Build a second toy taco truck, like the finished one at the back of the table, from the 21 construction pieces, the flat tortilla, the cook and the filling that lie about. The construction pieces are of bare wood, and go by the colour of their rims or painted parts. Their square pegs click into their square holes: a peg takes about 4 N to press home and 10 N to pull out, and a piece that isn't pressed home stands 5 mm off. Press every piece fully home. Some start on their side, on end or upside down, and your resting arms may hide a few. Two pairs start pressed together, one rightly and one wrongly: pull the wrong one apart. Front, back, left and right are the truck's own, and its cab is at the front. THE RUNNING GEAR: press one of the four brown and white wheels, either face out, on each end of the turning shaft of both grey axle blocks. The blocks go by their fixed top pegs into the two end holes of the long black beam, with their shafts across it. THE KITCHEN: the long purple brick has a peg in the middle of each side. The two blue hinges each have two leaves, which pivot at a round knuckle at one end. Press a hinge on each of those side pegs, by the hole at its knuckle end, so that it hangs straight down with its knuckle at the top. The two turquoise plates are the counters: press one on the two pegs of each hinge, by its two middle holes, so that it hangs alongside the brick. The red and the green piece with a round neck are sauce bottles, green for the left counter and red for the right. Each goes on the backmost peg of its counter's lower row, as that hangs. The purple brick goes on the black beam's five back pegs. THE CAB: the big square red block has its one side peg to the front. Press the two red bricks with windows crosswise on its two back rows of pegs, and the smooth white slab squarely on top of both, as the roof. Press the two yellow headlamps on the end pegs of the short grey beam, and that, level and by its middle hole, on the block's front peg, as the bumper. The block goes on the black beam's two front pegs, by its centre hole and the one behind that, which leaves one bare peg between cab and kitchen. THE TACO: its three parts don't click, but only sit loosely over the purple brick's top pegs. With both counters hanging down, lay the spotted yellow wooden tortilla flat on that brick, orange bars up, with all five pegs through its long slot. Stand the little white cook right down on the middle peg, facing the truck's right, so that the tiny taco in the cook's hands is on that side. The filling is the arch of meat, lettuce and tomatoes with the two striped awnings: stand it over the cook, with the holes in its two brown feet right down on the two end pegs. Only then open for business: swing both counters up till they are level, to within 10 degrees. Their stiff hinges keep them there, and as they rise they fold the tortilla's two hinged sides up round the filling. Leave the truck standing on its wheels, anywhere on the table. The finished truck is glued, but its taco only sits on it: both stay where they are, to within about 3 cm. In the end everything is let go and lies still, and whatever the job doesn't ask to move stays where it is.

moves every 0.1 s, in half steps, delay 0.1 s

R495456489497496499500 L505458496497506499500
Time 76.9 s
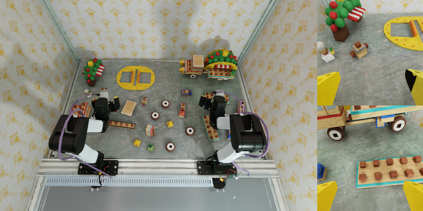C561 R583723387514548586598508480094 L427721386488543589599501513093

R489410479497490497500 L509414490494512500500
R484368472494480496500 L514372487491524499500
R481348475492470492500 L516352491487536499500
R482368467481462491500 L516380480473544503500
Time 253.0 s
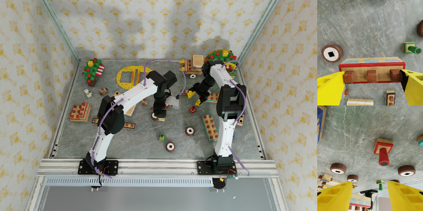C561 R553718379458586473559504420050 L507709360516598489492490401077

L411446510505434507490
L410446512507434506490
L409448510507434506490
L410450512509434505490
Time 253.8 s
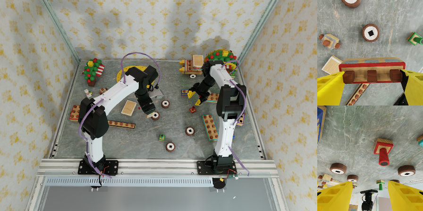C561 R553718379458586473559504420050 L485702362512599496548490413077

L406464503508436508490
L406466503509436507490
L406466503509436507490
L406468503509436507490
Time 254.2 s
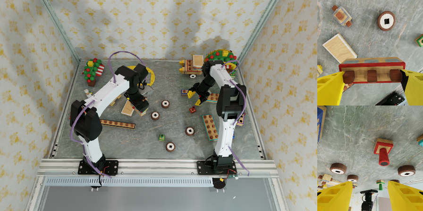C561 R553718379458586473559504420050 L474700363510599498571492430077

L406470503509436507490
L405472501508436508490
L407474500508436508490
L406474499509436507490
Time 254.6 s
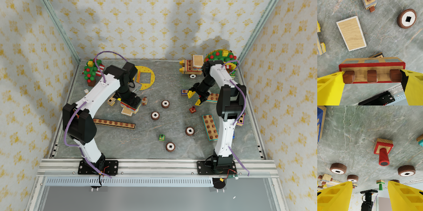C561 R553718379458586473559504420050 L463699364507600501588494453077

L405476497510436509490
L405476497510436509490
L406476499510436509490
L407480496510436509490
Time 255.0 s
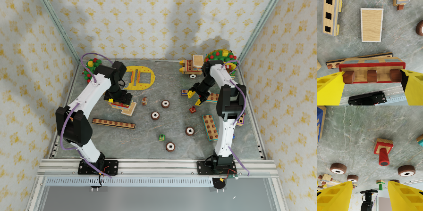C561 R553718379458586473559504420050 L451698365504600503598496480077

L406480494508436509490
L406480494511438511490
L407480496511438511490
L408482493511438511490
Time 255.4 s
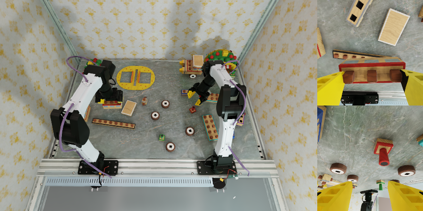C561 R553718379458586473559504420050 L440698366501600504600499509077

L409482495511438511490
L409484495512438512490
L409484495514438512490
L409486495514438512490
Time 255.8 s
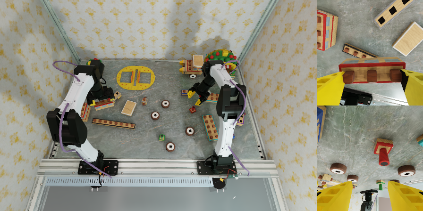C561 R553718379458586473559504420050 L428698367497600504593501536077

L408486498514438513490
L408486502517438515490
L408488504517438515490
L409492506517436515490
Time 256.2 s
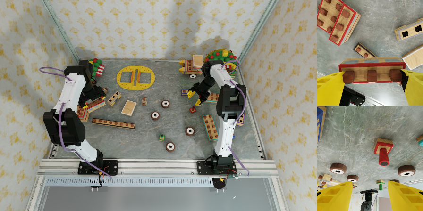C561 R553718379458586473559504420050 L417699366494600503579503561077

L407496507515436515490
L408500509515438515490
L407506511513438516490
L408508513514438518490
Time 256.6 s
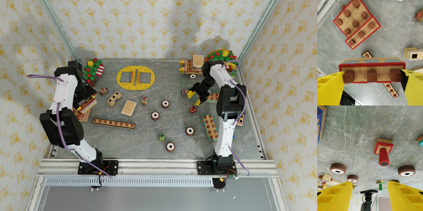C561 R553718379458586473559504420050 L406700366490599503559503581077

L406508514514436518490
L406510514515436520490
L406510514515436520490
L413518515516436522490
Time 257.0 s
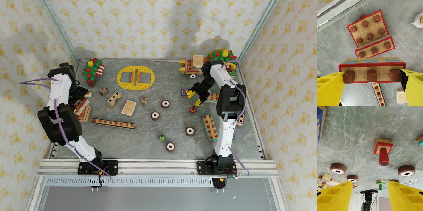C561 R553718379458586473559504420050 L395704367487599500534504594077

L421522514516440522490
L438516513515452520490
L453520507512468519490
L466524501509480516490
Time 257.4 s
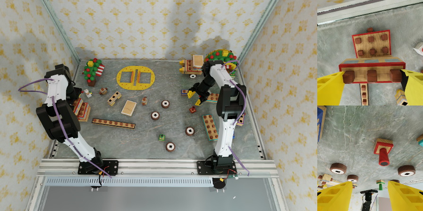C561 R553718379458586473559504420050 L388708369483599500511502599077

L469526498506486515490
L470514500508488514490
L471516499505490513490
L474518494503490512490
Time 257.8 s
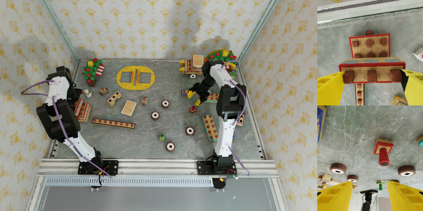C561 R553718379458586473559504420050 L387712370482598502508500600077

L474516496503490512490
L472516496505490511490
L474518496503490512490
L476522490502492510490
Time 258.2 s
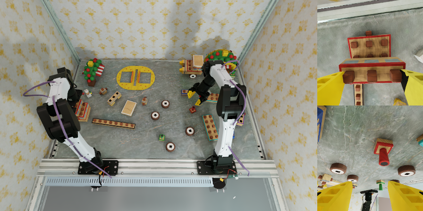C561 R553718379458586473559504420050 L387714370481598503507499600077

L477520488499492509490
L479522485498492510490
L479522485498492510490
L479522485498492510490
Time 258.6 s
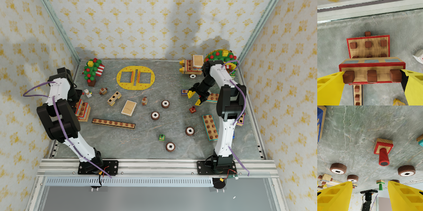C561 R553718379458586473559504420050 L387714370481598504507498600077

L479522485498492510490
L479522485497492508490
L479522485497492508490
L479522485497492508490
L479522485497492508490
L479522485497492508490
L479522485497492508490
L479522485497492508490
L479522485497492508490
L476526484495488513490
L471530482494484518490
L471532482493482520490
L471538482494484518490
L471544482494488516490
L473550483495490513490
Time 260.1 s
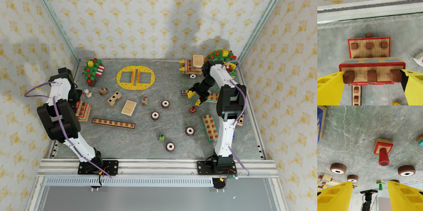C561 R553718379458586473559504420050 L387714370478597503504498600077

L473550483492490512490
L472548486494490511490
L470546486494490511490
L472548486494490511490
L470546486494490511490
L470546486494490511490
L472546486494490511490
L472546486494490511490
L472546486494490511490
L470546486494490511490
L470546486494490511490
L470546486494490511490
L472546486494490511490
L472546486494490511490
L472546486494490511490
L470546486494490511490
L470546486494490511490
L500500500500500500490
hold
L500504496
L495504498
L492500497497498503490
L490496496496496506490
L484496494496496506490
